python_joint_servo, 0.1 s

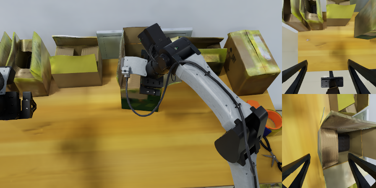R joints 34 124 132 -70 -4 -53, 420 -14 224, 34 31 -88, 94 -9 33, 97. L joints 12 78 97 -83 7 10, 279 350 308, 45 -3 -89, 0 -100 3, 98. Camera -48 22 880, 52 -3 -85, -5 -100 0
right.servo_j([0.599, 2.165, 2.300, -1.225, -0.065, -0.922])
right.gripper.move(0.097)
left.servo_j([0.214, 1.356, 1.700, -1.457, 0.117, 0.180])
left.gripper.move(0.098)

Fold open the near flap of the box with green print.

right.servo_j([0.547, 2.386, 2.494, -1.293, -0.171, -0.938])
right.gripper.move(0.098)
